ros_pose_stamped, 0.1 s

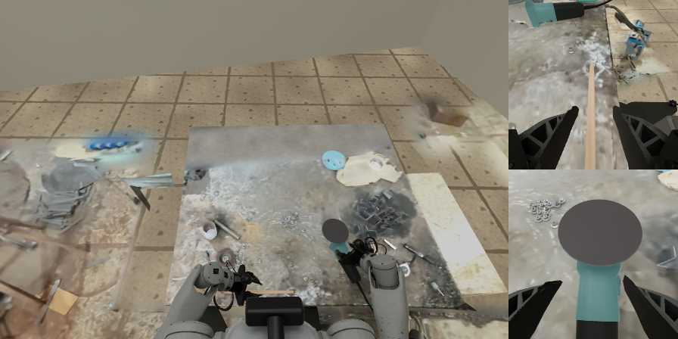R 408 -360 92, 63 23 -74, 33 -94 -1, 75. L 244 13 75, -1 -75 -66, -100 0 1, 45. Camera -43 47 1216, 62 -1 -78, 0 -100 1
right_pose: {position: {x: 0.4078, y: -0.3600, z: 0.0924}, orientation: {x: -0.921, y: -0.154, z: -0.352, w: 0.066}}
right_gripper: {position: 0.0749}
left_pose: {position: {x: 0.2444, y: 0.0126, z: 0.0755}, orientation: {x: 0.645, y: -0.645, z: 0.288, w: 0.293}}
left_gripper: {position: 0.0452}

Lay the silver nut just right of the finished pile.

right_pose: {position: {x: 0.3735, y: -0.3196, z: 0.1133}, orientation: {x: -0.915, y: -0.163, z: -0.363, w: 0.070}}
right_gripper: {position: 0.0753}
left_pose: {position: {x: 0.2413, y: 0.0662, z: 0.1105}, orientation: {x: 0.646, y: -0.646, z: 0.290, w: 0.285}}
left_gripper: {position: 0.0461}
